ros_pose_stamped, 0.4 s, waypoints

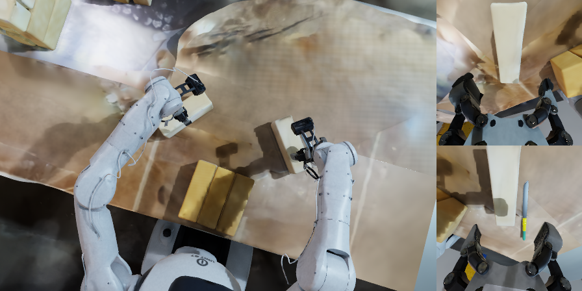R 560 -254 187, 14 11 -98, 61 -79 0, 115. L 573 233 189, 6 -4 -100, -63 -78 0, 120. Camera 412 31 1331, 6 2 -100, 28 -96 0
right_pose: {position: {x: 0.5599, y: -0.2545, z: 0.1871}, orientation: {x: -0.943, y: -0.322, z: -0.082, w: 0.030}}
right_gripper: {position: 0.1155}
left_pose: {position: {x: 0.5731, y: 0.2331, z: 0.1885}, orientation: {x: 0.942, y: -0.333, z: 0.036, w: 0.011}}
left_gripper: {position: 0.1199}

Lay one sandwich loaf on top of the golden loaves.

right_pose: {position: {x: 0.5758, y: -0.2234, z: 0.1880}, orientation: {x: -0.948, y: -0.316, z: -0.040, w: 0.014}}
right_gripper: {position: 0.1202}
left_pose: {position: {x: 0.5731, y: 0.2332, z: 0.1885}, orientation: {x: 0.942, y: -0.333, z: 0.036, w: 0.012}}
left_gripper: {position: 0.1200}
